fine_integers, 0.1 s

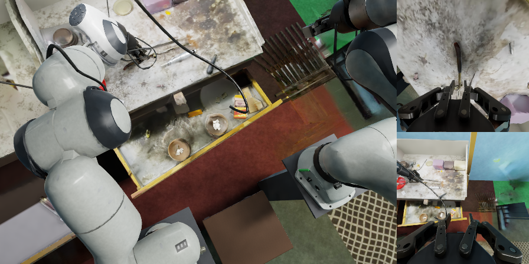R 347 -341 375, 44 -3 -90, 3 -100 4, 53. L 682 79 34, 2 -40 -91, 100 4 0, 29. Camera 68 143 1021, 23 -11 -97, -44 -90 0
34680,-34118,37504,30249,552,7054,5321,68151,7947,3396,19461,20312,-4122,2857

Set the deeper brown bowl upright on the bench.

33457,-26334,33780,30271,1278,6245,2973,65426,13087,8607,19494,20263,-4138,6791
